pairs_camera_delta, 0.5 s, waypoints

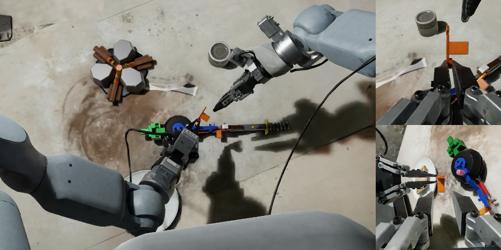R 74 -45 1071, -69 56 46, 25 -41 88, 23. L 24 -8 1094, 40 -63 66, 85 53 0, 6. Camera 1204, 0 -20 -98

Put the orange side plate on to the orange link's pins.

R: position x=+0 y=+0 z=+0 grip=+1 | L: position x=+2 y=+0 z=+0 grip=-6
